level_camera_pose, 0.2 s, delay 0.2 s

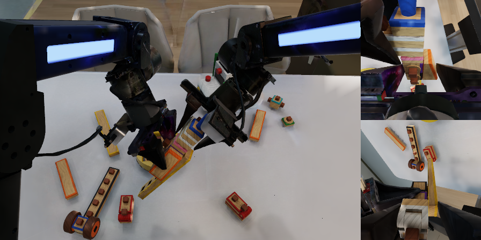R 17 442 328, -67 67 -31, 73 55 -40, 49. L -26 458 294, 38 85 -36, -26 -27 -93, 57. Camera 702, 0 76 64, 100 0 0
R504611332433567469573555460049 L494614323538585464474473407057

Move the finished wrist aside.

R508606334432566468573557462051 L490618323531588464475471408017
